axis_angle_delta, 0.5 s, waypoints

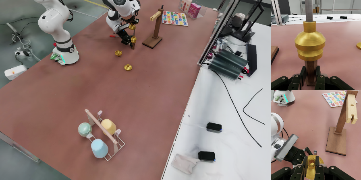R 378 -169 267, -8 70 -71, 99 12 1, 19. L 370 -119 33, 90 -29 -32, -30 -95 2, 25. Camera 848 -1136 859, -22 56 -80, 89 45 7

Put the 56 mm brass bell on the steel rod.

right position: 0.0 4.0 -0.2; rotation: -0.42 -0.06 -0.91 0.6; gripper: 0.0
left position: 0.0 0.0 0.0; rotation: 0.88 0.28 -0.38 0.1; gripper: 0.0
